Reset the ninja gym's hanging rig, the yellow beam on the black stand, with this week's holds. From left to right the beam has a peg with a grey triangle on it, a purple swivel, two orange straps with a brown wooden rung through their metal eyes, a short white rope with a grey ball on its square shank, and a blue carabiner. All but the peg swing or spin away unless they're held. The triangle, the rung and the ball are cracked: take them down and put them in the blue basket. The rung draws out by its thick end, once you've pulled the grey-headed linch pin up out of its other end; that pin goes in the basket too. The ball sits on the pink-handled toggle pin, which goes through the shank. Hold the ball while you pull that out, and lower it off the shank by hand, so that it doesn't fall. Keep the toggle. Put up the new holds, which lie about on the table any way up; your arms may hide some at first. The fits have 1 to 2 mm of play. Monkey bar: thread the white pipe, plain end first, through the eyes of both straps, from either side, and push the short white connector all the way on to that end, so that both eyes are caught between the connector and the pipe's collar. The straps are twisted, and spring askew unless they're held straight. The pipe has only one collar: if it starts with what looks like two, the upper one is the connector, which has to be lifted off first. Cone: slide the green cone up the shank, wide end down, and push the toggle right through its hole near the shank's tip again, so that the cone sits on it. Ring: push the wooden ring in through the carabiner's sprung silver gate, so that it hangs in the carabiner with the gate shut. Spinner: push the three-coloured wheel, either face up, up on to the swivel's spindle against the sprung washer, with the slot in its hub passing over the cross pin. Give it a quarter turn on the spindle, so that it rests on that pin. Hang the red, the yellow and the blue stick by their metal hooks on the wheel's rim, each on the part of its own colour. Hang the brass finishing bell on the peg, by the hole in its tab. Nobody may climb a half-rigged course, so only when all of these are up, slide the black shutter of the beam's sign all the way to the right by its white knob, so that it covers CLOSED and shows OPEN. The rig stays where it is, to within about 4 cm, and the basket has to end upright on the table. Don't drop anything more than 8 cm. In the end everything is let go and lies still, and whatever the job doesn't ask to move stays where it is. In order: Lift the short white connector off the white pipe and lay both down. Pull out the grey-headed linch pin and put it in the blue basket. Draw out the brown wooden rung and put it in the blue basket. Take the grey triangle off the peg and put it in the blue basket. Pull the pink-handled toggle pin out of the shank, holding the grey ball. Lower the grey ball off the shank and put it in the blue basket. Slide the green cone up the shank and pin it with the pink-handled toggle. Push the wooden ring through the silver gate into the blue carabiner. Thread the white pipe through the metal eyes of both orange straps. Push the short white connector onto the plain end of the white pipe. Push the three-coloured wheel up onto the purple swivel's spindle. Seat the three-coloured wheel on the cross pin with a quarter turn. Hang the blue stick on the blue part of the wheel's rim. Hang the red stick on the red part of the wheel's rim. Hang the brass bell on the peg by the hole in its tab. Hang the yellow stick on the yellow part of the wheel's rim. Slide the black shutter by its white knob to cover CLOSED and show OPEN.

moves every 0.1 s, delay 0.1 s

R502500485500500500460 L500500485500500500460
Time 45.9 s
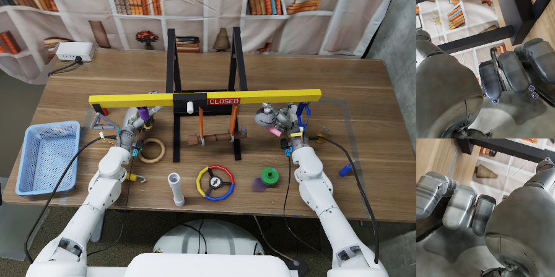C561 R554721415414499551455454424096e592693269 L459720411590484540472550582095e415694270

R503500471500500500460 L501500470500500500460
R504502463500500500483 L501502461500500500480
R503500462 L501502460
R504499462 L501500461
R504499463 L501500461
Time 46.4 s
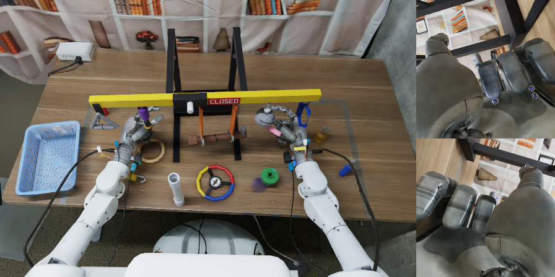C561 R556721398414499551455454423053e597693256 L459720395590483540472549582051e410693258

R504500463 L501500461
R504500463 L501501461
R504500463 L501500461
R504499463 L500500461
R504499463 L500500461
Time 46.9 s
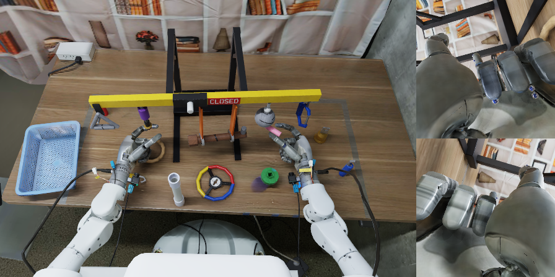C561 R557721380414499551455454423053e602689241 L459720376590483540472549583051e405690243

R504500463 L501501461
R503500463 L502501461500500501500
R501499463500499499500 L502501461501499502500
R500498466 L502501463502499502500
R492496471502495496500 L505503464506498505500
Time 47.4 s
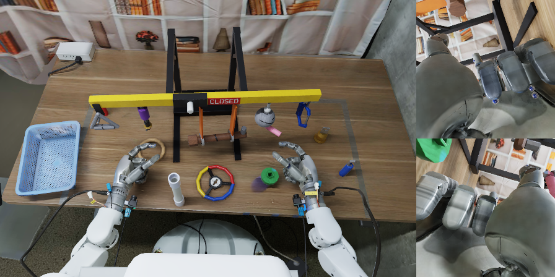C561 R558721362414499551455454423053e606683229 L460720358590485541470547583051e403686229

R483493475503492492500 L506504464509497509500
R474489482504490490500 L506507464510495510500
R469488487505488489500 L507509464511494511500
R480492494503492493500 L503507478506496506500
R480492494503492493500 L502507478506496506500
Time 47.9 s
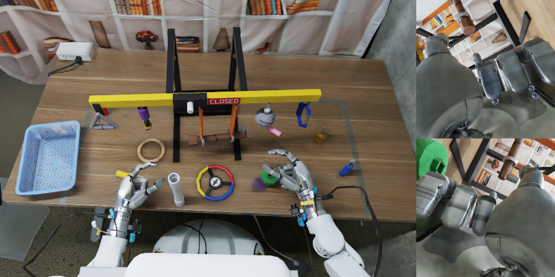C561 R547717354407511536462466414053e611677227 L464722341589492544459525588051e409686220

R472490491504489489500 L505504471511495511500
R479491494504492493500 L503506479506496506500
R479490495504492493500 L500506480506495506500
R472490492504489489500 L504503473511495511500
R479490494503492493500 L502506480506496506500
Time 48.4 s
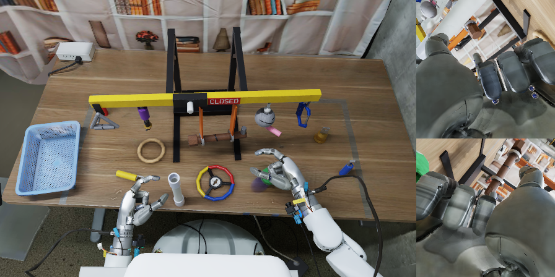C561 R535714350406525521473477407053e615674231 L468722328588499548452501588051e415687216

R478489494504492493500 L495504495501497501500
R471491491505489489500 L497500500
R478490494503492493500 L499500500
R478490494503492493500
R472490491504489490500
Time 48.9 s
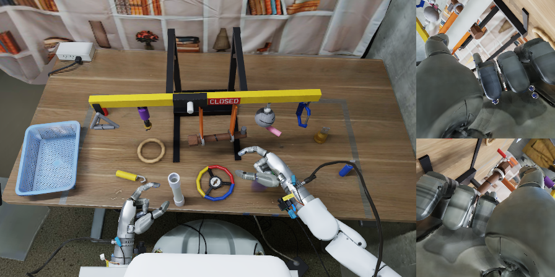C561 R524711347408538510483485403053e619670236 L467723327586500550450500586051e417688214

R478489494504492493500
R477490493504492493500
R471491490504489490500
R478490493503491493500
R478489494504491493500
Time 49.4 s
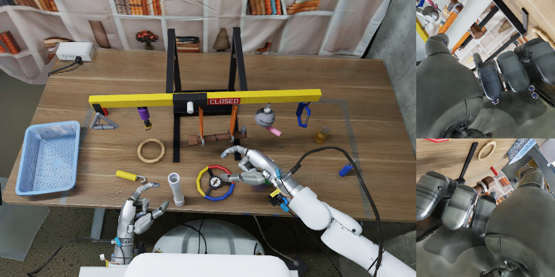C561 R512706344414550498498493400053e621668243 L467723327586500551449500586051e417688214

R471491491505489489500
R477489493504492493500
R477489493503492493500
R472491491504489490500
R477489493504492494500
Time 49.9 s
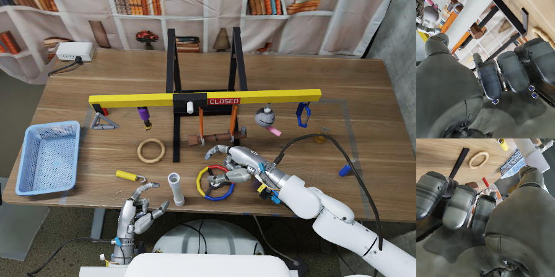C561 R500703340425565488514498401053e621669252 L467723327586500551449500586051e417688214

R479489494503493494500
R478493492503491492500
R476488493504491493500
R486493496502495496500
R488494496502496497500
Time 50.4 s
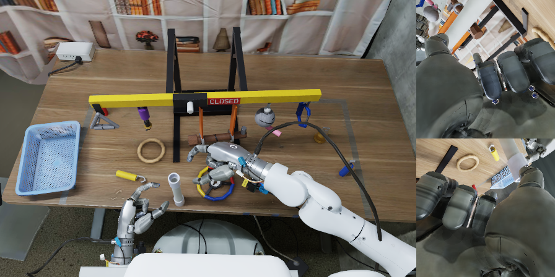C561 R491699337434573483526501403053e618672261 L467723327586500551449500586051e417688214

R489496496502496496500
R488495495502496497500
R490496497501496498500
R491497497501497498500
R493497498502498497500
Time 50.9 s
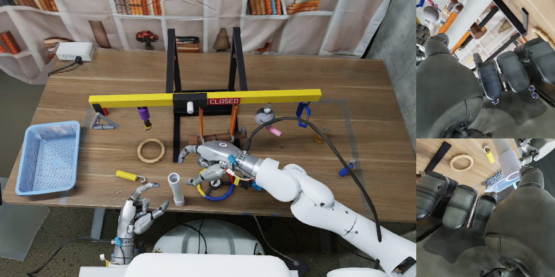C561 R487697336439577481532501405053e615674267 L467723327586500551449500586051e417688214

R493497497501497497500
R492496497501497498500
R494497499
R497499498
hold
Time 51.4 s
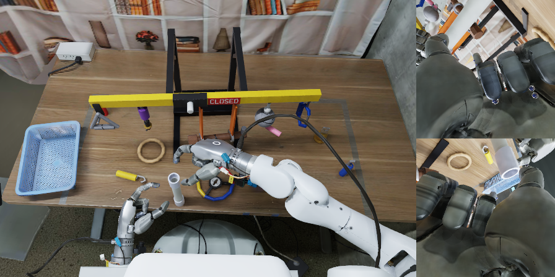C561 R484696335442579480535502406053e613676270 L467723327586500551449500586051e418688214

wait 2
R494510497499499499500 L508500504
R489518494 L514500507
R490517494 L514498507
R492515495 L512497506
R493513497 L511498506
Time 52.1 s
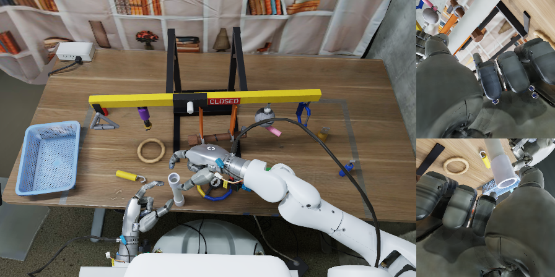C561 R480702333443580479536501407053e611679270 L471724329586500551449500586051e420689214

R493512496 L511498505
R494509497 L510497504
R496505498 L506498503
R498502499 L506498503
L507498504
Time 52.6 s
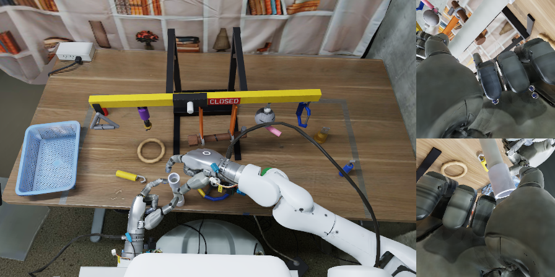C561 R478705332443580479536500407053e609681270 L474724331586500551449500586051e422690215

L509499505
L509498505
L507498504
L505498502
L503498501
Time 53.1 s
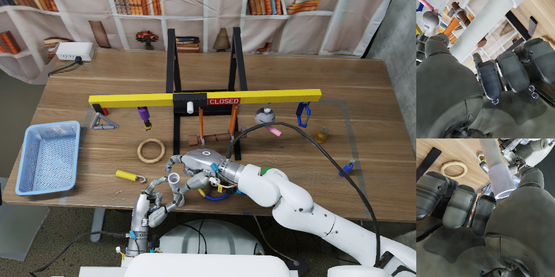C561 R478706332443580479536500407053e609681270 L477724332586500551449500586051e423691216

L502498501
L502499501
L502499501
hold
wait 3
R501500501499499500460 L501500500500500500460
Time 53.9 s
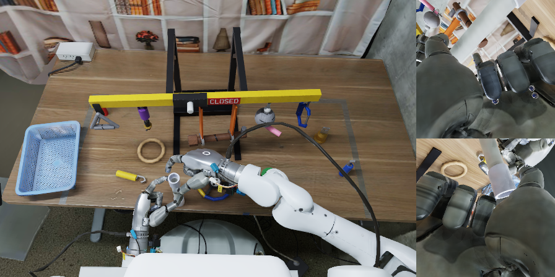C561 R478706332443579479536500407053e609681270 L477723332586500551449500586051e423691216

R501500501499498500460 L501500500500500500460
R501500501500499499486 L501500500500500500486
R501500501500500499487 L501500500500500500486
R501500500499500500487 L500500500500500500486
hold
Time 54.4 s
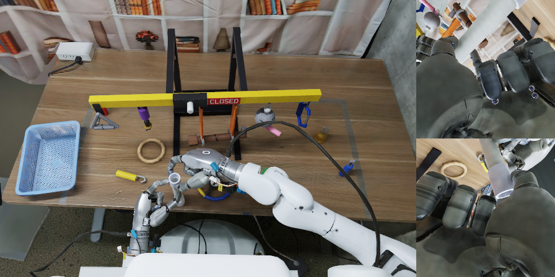C561 R478706332444580477537500407029e609680270 L478723332586500551449500586024e423691216

hold
hold
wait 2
R500497500
R500494500
R500492500
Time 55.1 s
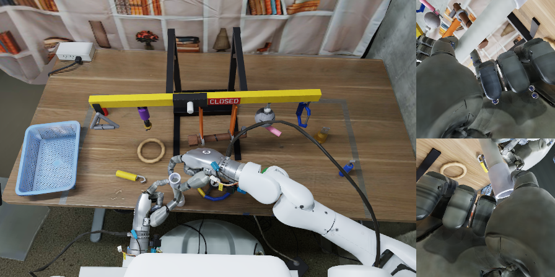C561 R478705332444579477537499407029e609680271 L478723332586500550450500586024e423691216

R499493500
R499493500
R499491500
R499490501
R499492501
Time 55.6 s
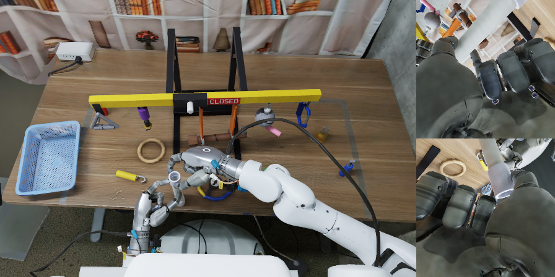C561 R478702332444580477537499407029e609680272 L478723332586500550450500586024e423691216

R499492500
R500491500
R499490500
R499492501
R499495500
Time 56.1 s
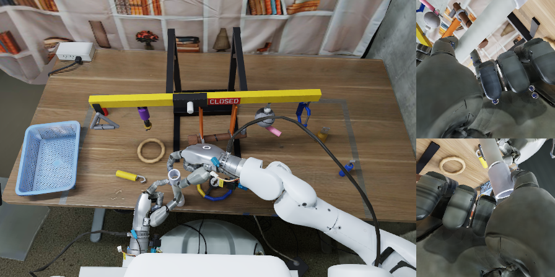C561 R478699332444580477537499407029e610679272 L478723332586500551449500586024e423691216

R499497500
R499498500
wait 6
R515498503500502500490
R529497506500505500490
R527498507501505499490
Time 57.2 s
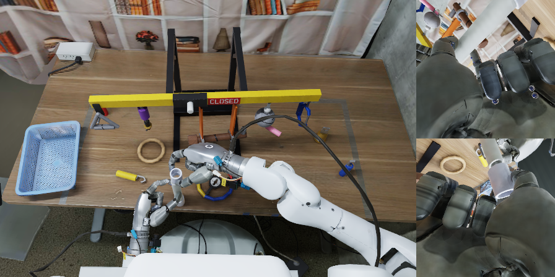C561 R483697334443579478534499406029e612677270 L478723332586500551449500586024e423691215

R525503507501505500490 L500493502498499502490
R529509508501507500490 L500487503496499504490
R533515511500509499490 L500482502497500505490
R532515510500508500490 L500486503497500506490
R533515510500508500490 L499491504495499507490
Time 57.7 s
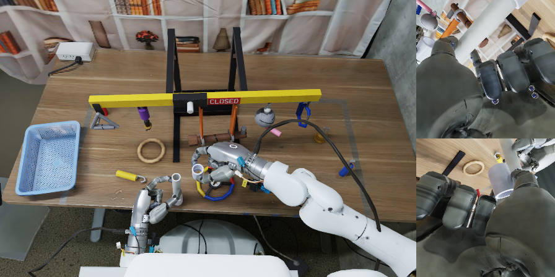C561 R497701338440579486522500403029e621667260 L478719334585509551449500586024e421687210

R534515511500509499490 L500494504495499507490
R534515511500509499490 L500494505495499508490
R534515510500508499490e503495475 L500495506494499509490
R533515510499508499490e500502473 L500493506493499509490
R534515511499509500490 L500494504494499507490
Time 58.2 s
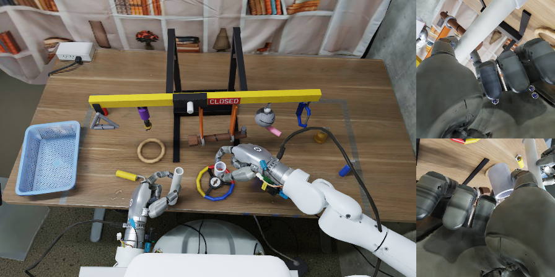C561 R513708343439579495508499400029e625661250 L477719337581528551447502585024e420682204

R535514512500509500490 L500495503496500506490
R534515510500509500490 L501497503497500506490
R534515510500509499490e496506477 L501497504497499505490
R534516510500509499490e495508478 L501498503496499505490
R533515510499508500490 L502498503496500505490
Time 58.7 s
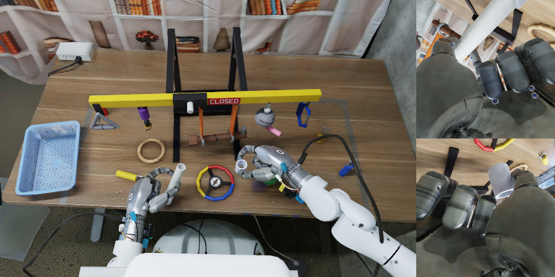C561 R529714348439579504492500400029e624661240 L477719339577541549445502584024e420680202

R534514510499508500490 L502498503496500505490
R535514511500509500490 L502499503496499506490
R533515510500509500490 L502500502495499506490
R533515509500508499490 L503499502495499505490
R534515510500508499490 L503499503496499505490
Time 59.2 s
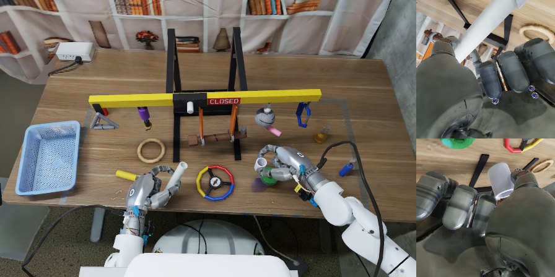C561 R545720353440579513478499402029e623662234 L477720340571554546444503583024e421680201

R534514510500509499490 L504499503496500505490
R533515510500509500490 L504501504495500506490
R534515510500508500490 L503502504495499507490
R534515510499508500490 L504501504495499507490
R533514510499509500490 L506502504494499507490
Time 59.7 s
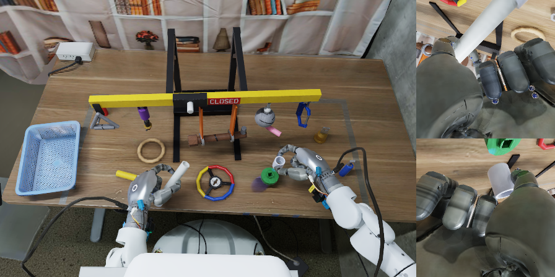C561 R562727358443579521464499407029e621664231 L477723341561567541442503581024e422683204

R534514511500509499490 L506503504493499508490
R533514510500508499490 L507503503494500507490
R532517509500508500490 L508504504494500508490
R531519509500508500490 L506508504492499510490
R526517507499507500490 L508505503493500507490
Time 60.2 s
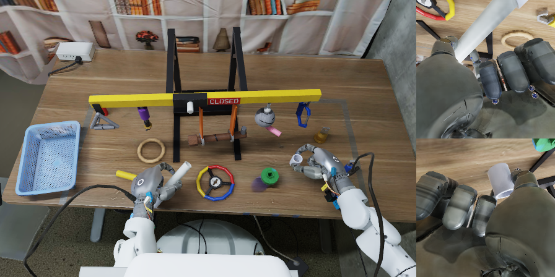C561 R578734363447579530450500413029e619668230 L476727343546582533439502579024e424689212

R515524504499504500490 L510508503493500508490
R508533502 L507514503491499512490
R503527499 L511510503493500507490
R501512499 L512509504493501506490
L506512504492500511490
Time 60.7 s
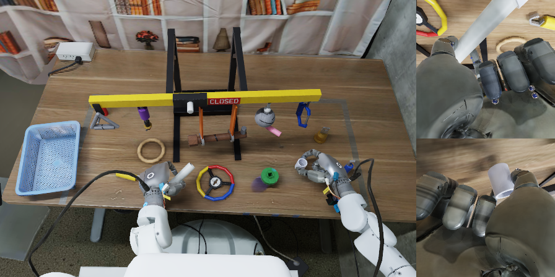C561 R582744365448580531447498415029e617671232 L478732344531592522438502578024e430697226

L507513506491499511490e531511521
L509514506491499509490e534509517
L506516510490499512490
L503517515489499515490
L503513523491499511490
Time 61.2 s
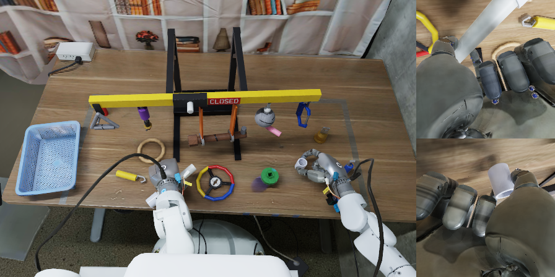C561 R582744365448580531447499415029e617672233 L479738348508599507436500577024e444701237

L501508527494499507490e531501525
L497503527496499505490e528499518
L498503520497499503490
L498507512
L500510506
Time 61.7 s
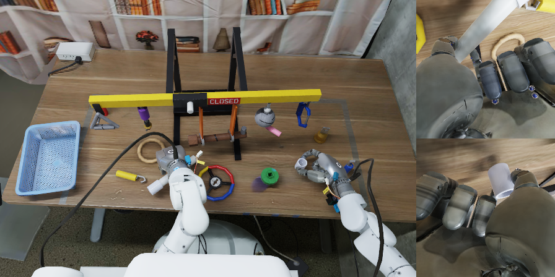C561 R582744365448580531447499415029e617672233 L479741359499600500435500576024e455702246

L500511502e509498496
L500508502e510498495
L500509500
L500509500
L500508501
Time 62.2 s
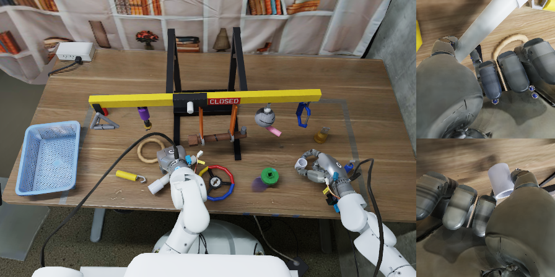C561 R582744365448580531447499415029e617672233 L479745360499600500435500576024e457702246

L500507501
L500504500
hold
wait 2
R500503500 L501503500
R500506500 L501506500
